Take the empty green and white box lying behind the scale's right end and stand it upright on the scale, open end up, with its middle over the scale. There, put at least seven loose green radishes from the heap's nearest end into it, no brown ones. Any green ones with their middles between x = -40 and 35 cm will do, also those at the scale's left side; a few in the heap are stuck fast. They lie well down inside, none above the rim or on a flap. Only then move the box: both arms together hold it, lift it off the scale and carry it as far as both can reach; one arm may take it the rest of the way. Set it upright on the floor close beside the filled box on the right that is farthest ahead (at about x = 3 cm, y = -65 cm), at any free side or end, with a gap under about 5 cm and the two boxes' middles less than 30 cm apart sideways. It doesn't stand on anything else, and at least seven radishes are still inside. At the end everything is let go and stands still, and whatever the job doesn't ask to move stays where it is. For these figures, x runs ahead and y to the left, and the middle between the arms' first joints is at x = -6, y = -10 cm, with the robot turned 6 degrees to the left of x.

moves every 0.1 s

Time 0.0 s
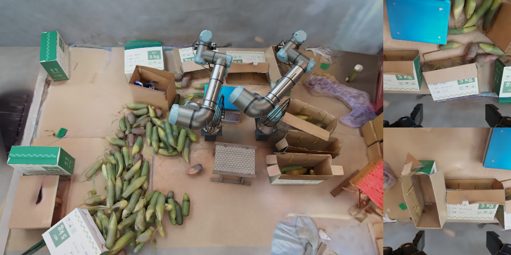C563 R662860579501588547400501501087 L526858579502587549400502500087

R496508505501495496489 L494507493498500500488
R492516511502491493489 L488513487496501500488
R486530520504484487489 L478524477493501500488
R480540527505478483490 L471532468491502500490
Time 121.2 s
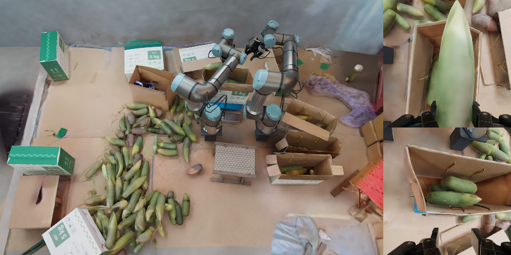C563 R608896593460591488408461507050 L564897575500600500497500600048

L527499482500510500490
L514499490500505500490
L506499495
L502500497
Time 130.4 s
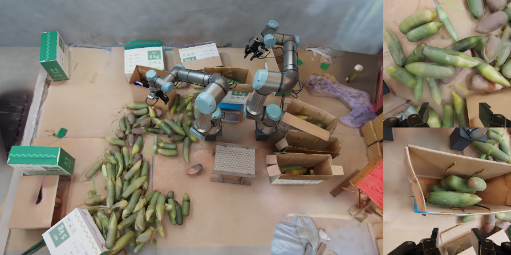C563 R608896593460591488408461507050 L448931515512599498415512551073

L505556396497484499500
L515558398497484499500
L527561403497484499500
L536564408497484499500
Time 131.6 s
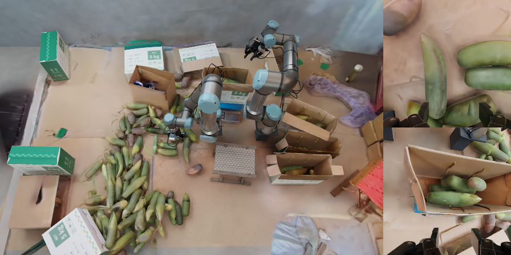C563 R608896593460591488408461507050 L481978463517599498403517517073

L540532483499494499500
L526520489499496499500
L514510494
L507505497
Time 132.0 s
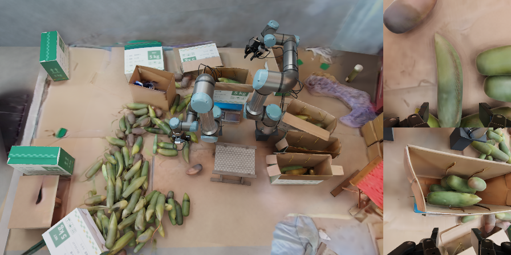C563 R608896593460591488408461507050 L488984459517598498402517513073

L503502499
L502501499
hold
hold
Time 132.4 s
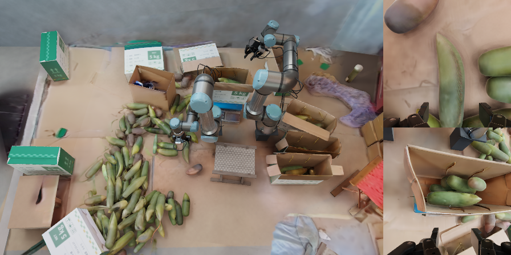C563 R608896593460591488408461507050 L489985459518598497402518512073

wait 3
L502513501
L504526501
L507539501
L509547501
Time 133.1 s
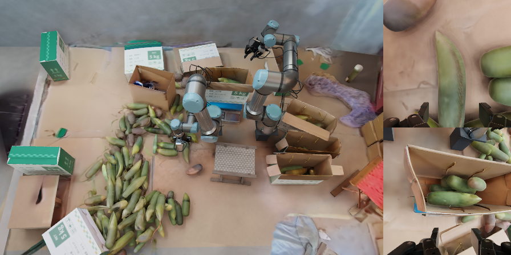C563 R608896593460591488408461507050 L490990459518598497402518512073

L509545501
L508541501
L507532501
L505524501
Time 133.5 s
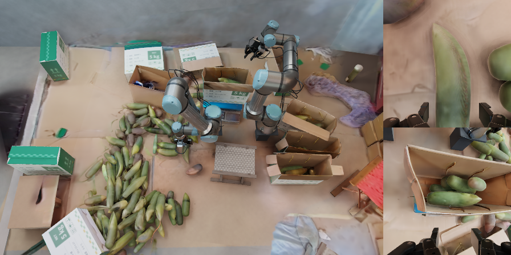C563 R608896593460591488408461507050 L492999459517598497402518512073

L504518500
L503514500
L502512500
L502511500
